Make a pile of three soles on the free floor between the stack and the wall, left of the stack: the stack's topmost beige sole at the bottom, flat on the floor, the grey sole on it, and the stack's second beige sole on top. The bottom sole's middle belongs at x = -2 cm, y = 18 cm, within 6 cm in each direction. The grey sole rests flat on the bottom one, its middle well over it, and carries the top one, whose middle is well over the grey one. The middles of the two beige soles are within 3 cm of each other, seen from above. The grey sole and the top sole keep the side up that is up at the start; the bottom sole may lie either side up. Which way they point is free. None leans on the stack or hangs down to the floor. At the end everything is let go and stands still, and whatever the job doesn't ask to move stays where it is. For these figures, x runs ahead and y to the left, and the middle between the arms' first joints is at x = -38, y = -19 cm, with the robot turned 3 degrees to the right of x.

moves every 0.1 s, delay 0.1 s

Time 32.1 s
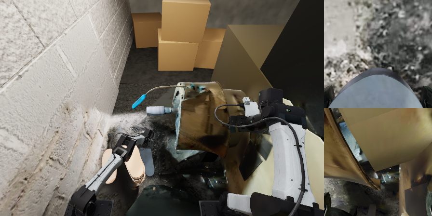C549 R589633341501590544600500498098 L471792393501597526600499498088

L499500498499500500460
L499500498500500500460
L504492501499501500490
L507485504499502500490
L510475507498504500490
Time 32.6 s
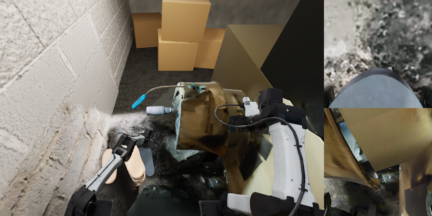C549 R589633341501590544600500498098 L471792393501597526600499498088

L514464512498505499490
L516455513497504499490
L517447513496503498490
L515450513498502498490
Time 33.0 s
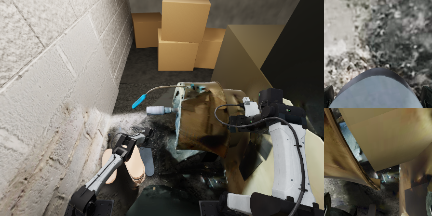C549 R589633341501590544600500498098 L472790393501597523600500497088

L515454514
L514459514501502498490
L512465513
L511473511
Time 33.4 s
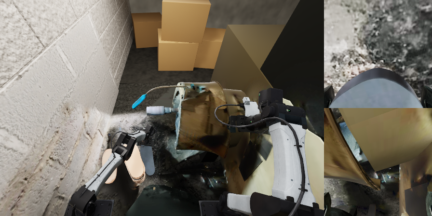C549 R589633341501590544600500498098 L473784394501598520600499497088

L510477509
L510477509
L511477511502501498490
L511477511502501497490
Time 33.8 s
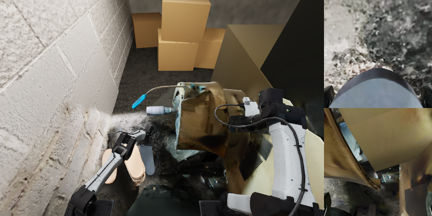C549 R589633341501590544600500498098 L473784394501598519600500497088

L511477512502501497490
L511477512503501497490
L511477513503501498490
L511477513503501498490
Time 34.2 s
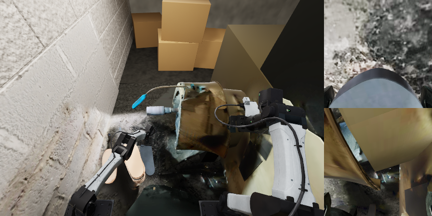C549 R589633341501590544600500498098 L473784394500598519600500497088

L511477513503501497490
L511478513503501497490
L511478512503501497490
L510478512503501498490
L510479512503501498490
L511478512503501498490
L511478512503501497490
L511478512503501497490
L511478512503501497490
L511478512503501498490
L510478512503501498490
L510479512503501498490
L509479512503501498490
L509479512503501498490
L511469512502500498490
L513459512501500497490
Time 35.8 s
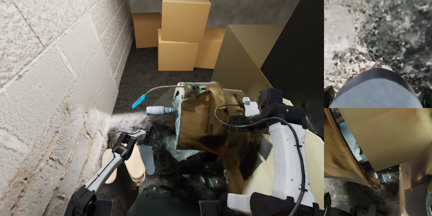C549 R589633341501590544600500498098 L473783394501598519600500497088

L514439511499499497490
L515425509497498497490
L511416504496498496490
L506414498495498496490
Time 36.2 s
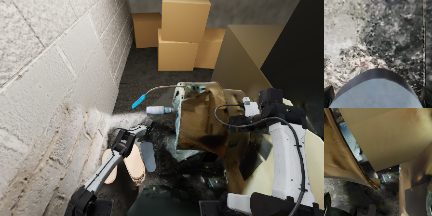C549 R589633341501590544600500498098 L475769396502599517600499497088

L488436490495499497490
L473458489496499498490
L463477488497500499490
L455488494
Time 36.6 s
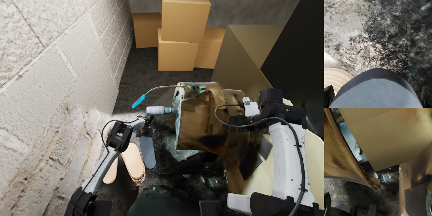C549 R589633341501590544600500498098 L473751393503599512600497497088

L454488500502501498490
L458484505504503497490
L475481511506504497490
L476481512507504497490
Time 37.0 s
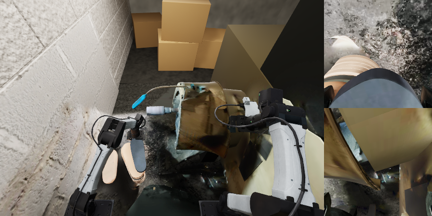C549 R589633341501590544600500498098 L457752388501600507600499499088

L473483508506504497490
L464485502505504497490
L471485505504503498490
L469485507505503498490
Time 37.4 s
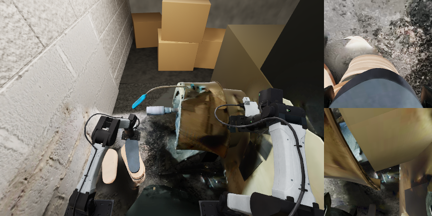C549 R589633341501590544600500498098 L447752386503600508600498496088

L469485507505504498490
L463485502505504498490
L472486504504503498490
L468486504505503498490
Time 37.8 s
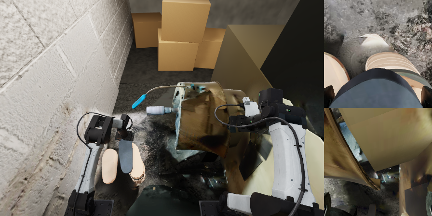C549 R589633341501590544600500498098 L436751385503600509600497495088

L468486504505504498490
L463486501504505498490
L470486504504503499490
L468487504504503499490
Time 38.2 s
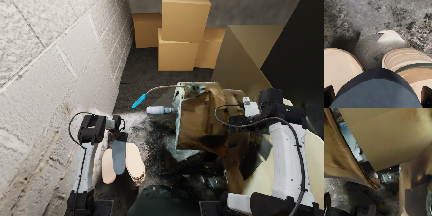C549 R589633341501590544600500498098 L425751384504599510600497493088

L468487502504504499490
L462487499504505498490
L470487501504504499490
L470496502505503499490
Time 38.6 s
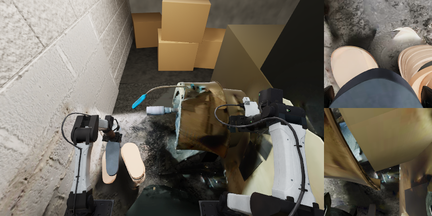C549 R589633341501590544600500498098 L414751382504599510600497492088

L473505502505504499490
L472512501505504499490
L479526500504504499490
L486542496503502499490
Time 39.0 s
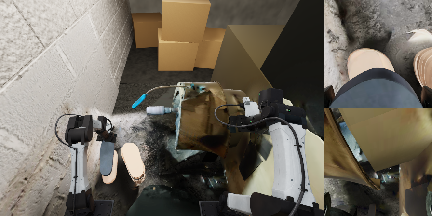C549 R589633341501590544600500498098 L404751383504599515599498490088

L496553494502502498490
L501538498502502498490
L502533505504502499490
L499531512506501499490
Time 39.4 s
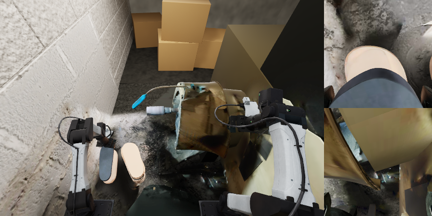C549 R589633341501590544600500498098 L402766379504599513599497489088

L499538512507501499490
L501533505504501499490
L502531499
L501525502503501499490
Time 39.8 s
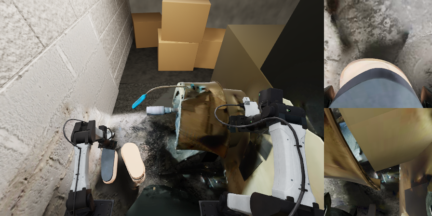C549 R589633341501590544600500498098 L402776381504598518599498488088

L500523505504501499490
L500521503503501499490
L501517502
L501515501
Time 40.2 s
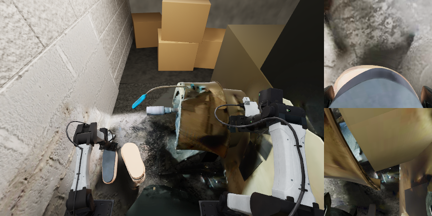C549 R589633341501590544600500498098 L402782382504598520599499488088

L501513500502500499490
L501513499
L501515498
L502515498
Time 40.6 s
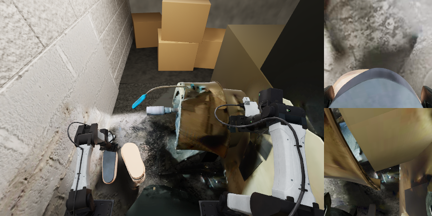C549 R589633341501590544600500498098 L402784382504598521599499488088

L502516498501500498490
L502514497
L502512497
L502510497
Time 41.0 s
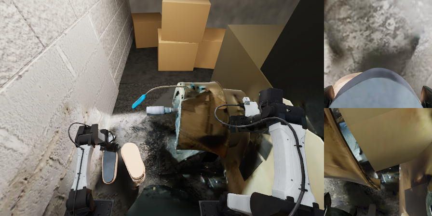C549 R589633341501590544600500498098 L402786382504598521599499488088

L502510497
L502510497
L501509497
L502509497
L502509497
L501509497
L501509497
L502509497
L502509496
L501509497
L501509496
L501509496
L502509497
L502509497
L502509497
L501509496
L502509497
L502508496
L501507496
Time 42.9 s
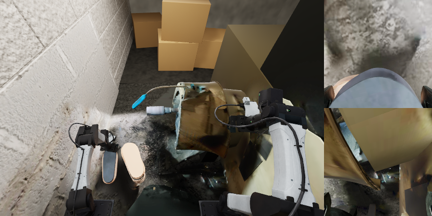C549 R589633341501590544600500498098 L402787382504598522599499488088

L501506496
L501506496
L501506496
L501506496501500499514
L501506496500500499511
L501506496500500499510
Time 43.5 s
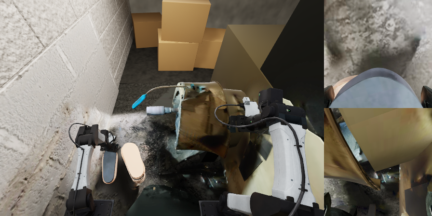C549 R589633341501590544600500498098 L402787383504597522599499488093

L501504495
L500503496
L500502497
L501494501
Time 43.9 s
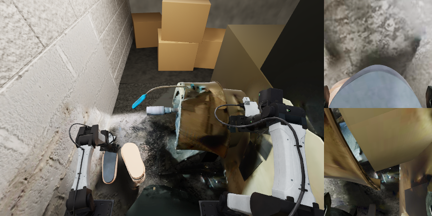C549 R589633341501590544600500498098 L402788382504597523599499488098

L501485506
L502465504
L502445503
L502423502
L501412505504500500500
L506414498504499500500
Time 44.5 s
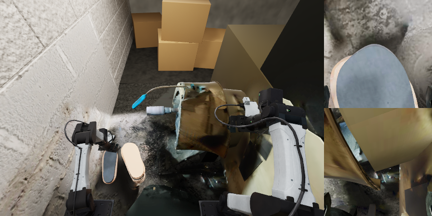C549 R589633341501590544600500498098 L403775379505598519599498488098

L512422486502498500500
L520443476499496499500
L525459471497494499500
L529469471497493499500
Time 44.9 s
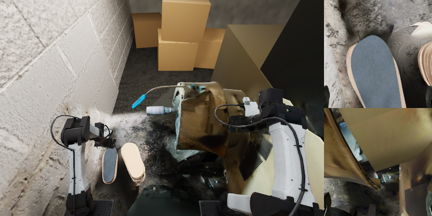C549 R589633341501590544600500498098 L405753374505597522599498489098

L520477480497494500500
L518481482498492501500
L520484482499491502500
L526486474499490502500
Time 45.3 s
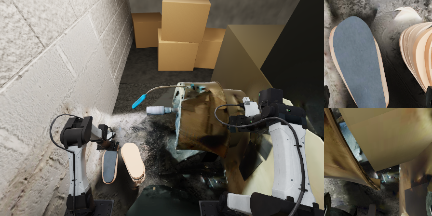C549 R589633341501590544600500498098 L414749365506598517600495494098

L521487482500492502500
L520488486501491502500
L520488485501489502500
L524488479500488502500
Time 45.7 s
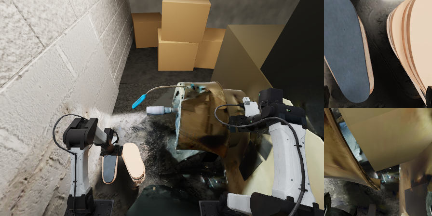C549 R589633341501590544600500498098 L422749356505599513600495499098

L520489484500491502500
L520490485501490502500
L520491483501489502500
L524491476500488503500
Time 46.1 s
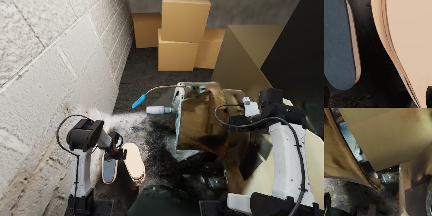C549 R589633341501590544600500498098 L430748348505599510600495506098

L520491483501490502500
L520491484501490502500
L521491483501488502500
L525491477500488502500
